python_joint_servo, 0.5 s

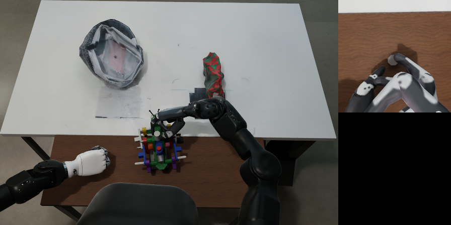R joints -72 -24 56 39 24 -15 54, 453 16 175, -79 57 -23, 57 82 3, 20, tips -74 91 151, -80 134 160, -83 101 130, -110 121 131, -96 103 84. L joints -39 64 -62 -12 84 -13 10, 415 225 46, 26 0 -96, 2 -100 0, 34, tips 65 95 155, 70 150 160, 74 111 130, 101 133 132, 88 112 84. Camera 28 -40 1102, 49 2 -87, 5 -100 1
right.servo_j([-1.257, -0.425, 0.975, 0.689, 0.416, -0.256, 0.939])
right.gripper.move(0.020)
right.move_thumb(-0.074, 0.091, 0.151)
right.move_index(-0.080, 0.134, 0.160)
right.move_middle(-0.083, 0.101, 0.130)
right.move_ring(-0.110, 0.121, 0.131)
right.move_little(-0.096, 0.103, 0.084)
left.servo_j([-0.686, 1.117, -1.082, -0.208, 1.470, -0.230, 0.183])
left.gripper.move(0.034)
left.move_thumb(0.065, 0.095, 0.155)
left.move_index(0.070, 0.150, 0.160)
left.move_middle(0.074, 0.111, 0.130)
left.move_ring(0.101, 0.133, 0.132)
left.move_little(0.088, 0.112, 0.084)

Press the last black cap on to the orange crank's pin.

right.gripper.move(0.000)
left.servo_j([-0.681, 1.091, -1.096, -0.156, 1.490, -0.215, 0.204])
left.gripper.move(0.041)
left.move_index(0.070, 0.149, 0.160)
